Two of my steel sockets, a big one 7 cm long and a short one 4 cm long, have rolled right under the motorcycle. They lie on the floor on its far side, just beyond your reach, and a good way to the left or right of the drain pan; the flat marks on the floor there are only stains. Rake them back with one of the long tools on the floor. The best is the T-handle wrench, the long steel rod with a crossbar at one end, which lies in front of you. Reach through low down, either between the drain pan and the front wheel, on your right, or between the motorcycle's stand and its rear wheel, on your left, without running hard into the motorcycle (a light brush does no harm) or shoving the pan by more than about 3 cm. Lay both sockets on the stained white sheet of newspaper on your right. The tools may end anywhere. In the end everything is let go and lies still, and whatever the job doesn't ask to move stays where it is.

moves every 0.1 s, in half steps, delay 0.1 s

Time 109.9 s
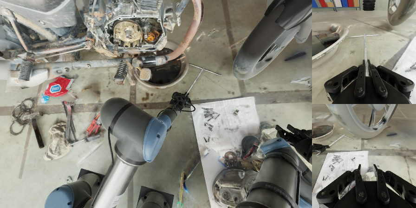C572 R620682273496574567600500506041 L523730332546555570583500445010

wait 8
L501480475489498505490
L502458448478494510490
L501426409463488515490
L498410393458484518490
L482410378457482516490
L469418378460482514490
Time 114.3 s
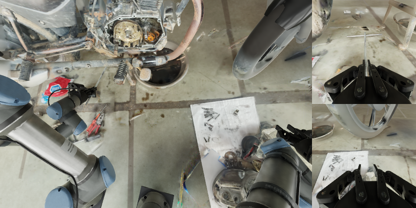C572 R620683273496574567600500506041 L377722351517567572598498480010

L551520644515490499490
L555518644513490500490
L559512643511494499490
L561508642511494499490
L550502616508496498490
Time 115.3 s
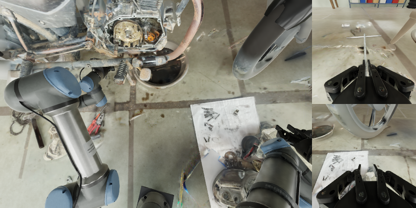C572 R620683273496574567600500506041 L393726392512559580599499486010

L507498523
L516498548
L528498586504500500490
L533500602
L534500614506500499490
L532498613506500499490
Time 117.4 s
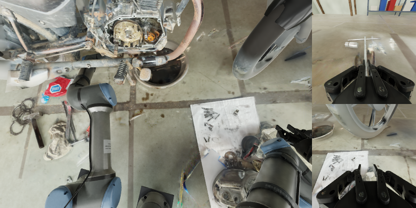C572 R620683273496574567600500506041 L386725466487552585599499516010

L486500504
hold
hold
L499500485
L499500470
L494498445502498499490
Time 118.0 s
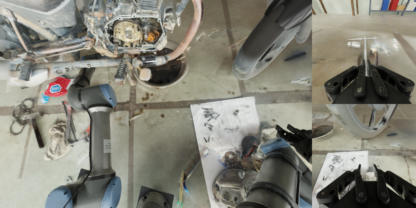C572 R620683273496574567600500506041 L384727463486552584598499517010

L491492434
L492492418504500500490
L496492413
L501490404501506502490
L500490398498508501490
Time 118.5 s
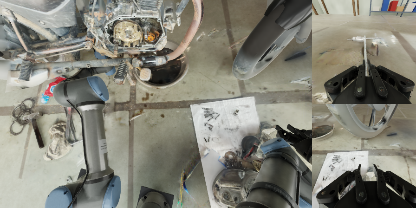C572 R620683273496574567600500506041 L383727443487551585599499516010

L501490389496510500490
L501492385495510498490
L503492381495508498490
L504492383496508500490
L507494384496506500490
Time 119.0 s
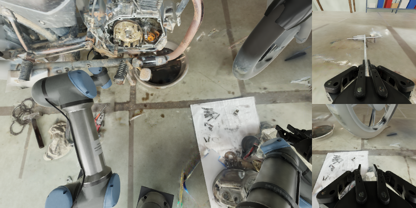C572 R620683273496574567600500506041 L384726416493555583600499509010

L507494384496506500490
L511494382496504500490
L512492381496504500490
L515492382494502501490
L516490384494502501490
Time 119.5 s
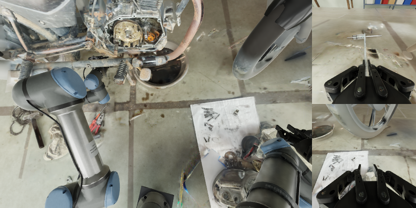C572 R620683273496574567600500506041 L387726389495559580600499507010

L516488384493500499490
L516486384493500499490
L513480383490500498490
L511478384488502499490
L507472384486500498490
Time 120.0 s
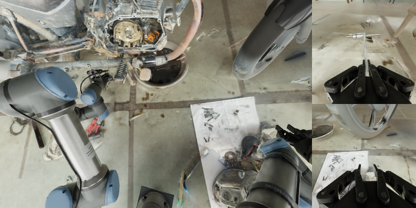C572 R620683273496574567600500506041 L390723362497566575600498506010

L506468387486500498490
L503462386483500497490
L502460388480500496490
L503456390478500495490
L502454393475500494490
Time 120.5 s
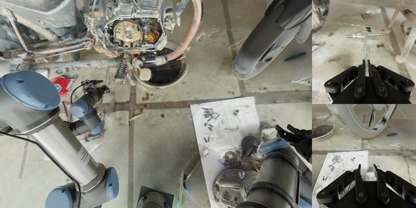C572 R620683273496574567600500506041 L391715336499577564600496507010

L500452394475500494490
L499450396473500495491
L499454405476500496491
L498456412476502496491
L498462426480502496491
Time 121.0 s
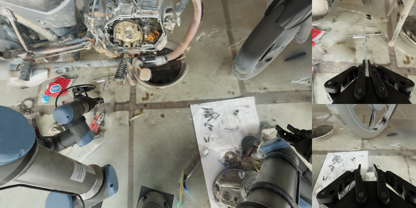C572 R620683273496574567600500506041 L391705313503588547599493508010

L499466432480500496490
L499476452486500498490
L499482465490500498490
L499492485
L499496494
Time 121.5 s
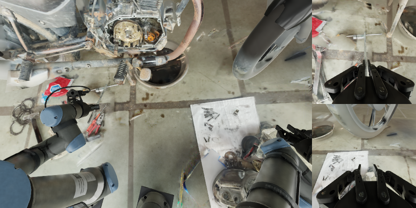C572 R620683273496574567600500506041 L391701304504592539599492509010

hold
hold
hold
L506510522507498501491
L509522542513496505491
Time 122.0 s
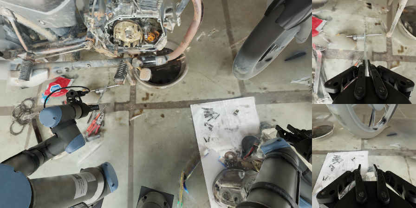C572 R620683273496574567600500506041 L391701305504592540599492509010

L519544568525492506491
L522554580533490509491
L530564577537490509490
L530564568536490510490
L529568557536490511490
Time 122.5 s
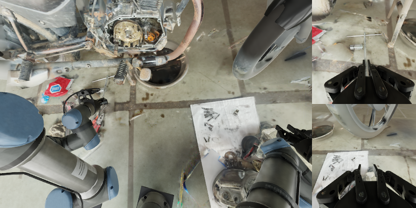C572 R620683273496574567600500506041 L397714323494577563599496515010

L530572554539488512490
L529568546536490511490
L527564543532492511490
L517544532521494508490
L512530521516496506490
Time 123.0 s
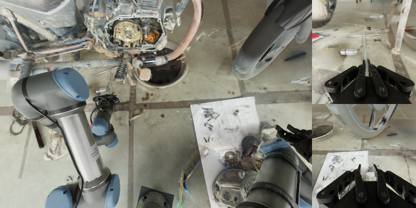C572 R620683273496574567600500506041 L402728332483559579598500521010

L504512509507498501490
L504506503
hold
hold
L500500500500500500526
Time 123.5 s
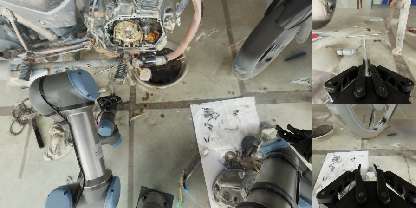C572 R620683273496574567600500506041 L403729333482557580598500521010

L500500500500500500526
L500500500500500500526
L500500500500500500517
L500500500500500500505
hold
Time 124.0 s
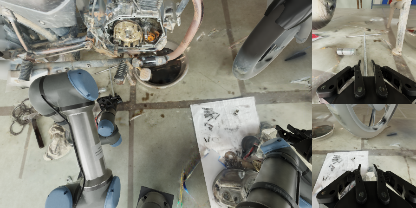C572 R620683273496574567600500506041 L403729333482557580598500521035

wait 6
L497468495495500498500
L496436491490500498500
L443420501493504499500
L393432513498506501500
L376460519503506501540
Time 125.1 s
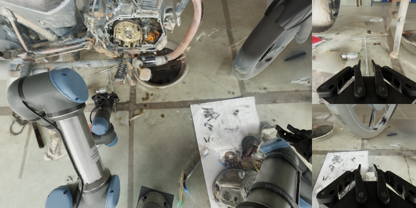C572 R620683273496574567600500506041 L394718333485560578598500520035

L404476517504506503540
L449494509503504501540
L478498504501502502540
L500500500500500500529
L500500500500500500517
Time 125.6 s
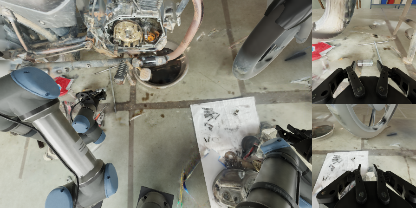C572 R620683273496574567600500506041 L382715335486559580599500517085

L500500500500500500505
hold
hold
hold
hold
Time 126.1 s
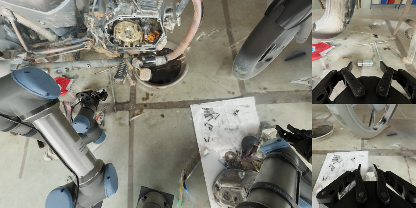C572 R620683273496574567600500506041 L382715335486559579599500517088

L496514515490502498500
L490530531480504496500
L488548545476504496500
L489558547479504497500
L491558537487502500500
L495552527494502501500
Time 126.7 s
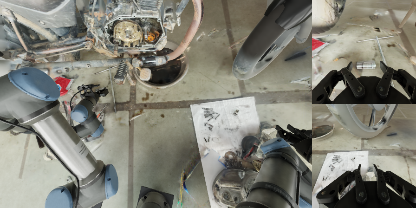C572 R620683273496574567600500506041 L380726344490571570599500514088

L497542512
L500532509
L499518503
L501506502
hold
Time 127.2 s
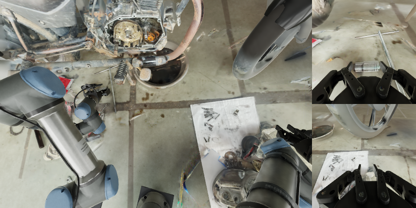C572 R620683273496574567600500506041 L379731345490571570599501514088

hold
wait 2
L500500500500500500460
L500500500500500500460
L498500501500500500460
L498500501500500500460
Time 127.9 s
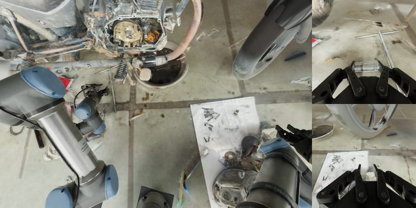C572 R620683273496574567600500506041 L380731345490571570599501514070

L500500500500500500460
L500500500500500500460
L500500500500500500460
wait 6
L501472493
L503442488
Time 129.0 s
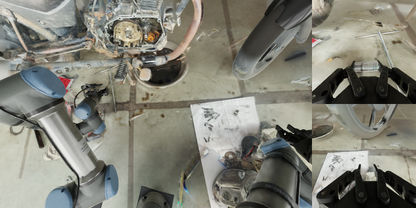C572 R620683273496574567600500506041 L380729345490571570599501514070

L537414471502506499490
L572408461502512499490
L616426451502520499490
L632444453503522501490
L648470452503526501490
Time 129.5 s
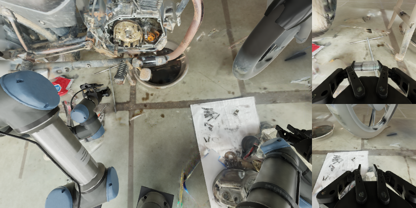C572 R620683273496574567600500506041 L400713336498570571600500502070

L649476454502526499490
L651486455500528500490
L650488458502526499490
L652492457503526501490
L652494457502526499490
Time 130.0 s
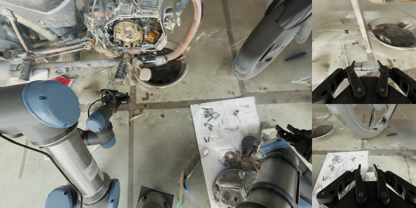C572 R620683273496574567600500506041 L431710327512569571599500483070

L652498457500526500490
L652496461500526500490
L653496463500526500490
L655496462500528500490
L654498460500526500490
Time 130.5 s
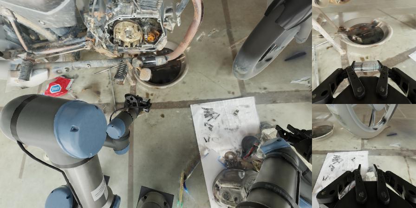C572 R620683273496574567600500506041 L469709316528569566592500461070

L654498460500526500490
L652498461500526500490
L653498463498528501490
L653500463498526501490
L653502463498526501490
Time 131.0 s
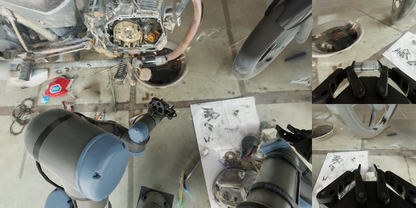C572 R620683273496574567600500506041 L501709309540570559583500444070

L652502461500526500490
L652504461500528500490
L654506460498528501490
L654508460498528501490
L654510460498526501490
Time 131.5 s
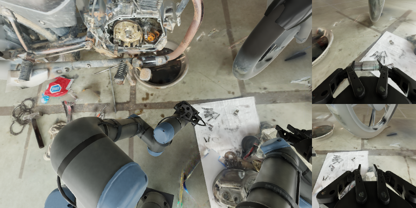C572 R620683273496574567600500506041 L539709299552570548568500426070

L652512461500526500490
L652516461501526502490
L652520461501528502490
L646532462498526501490
L640542464498526501490
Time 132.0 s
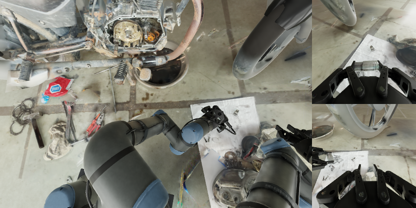C572 R620683273496574567600500506041 L573713291561571536551500414070

L612556469498520501490
L588562476500516500490
L544566486500508500490
L523560493
L504550498
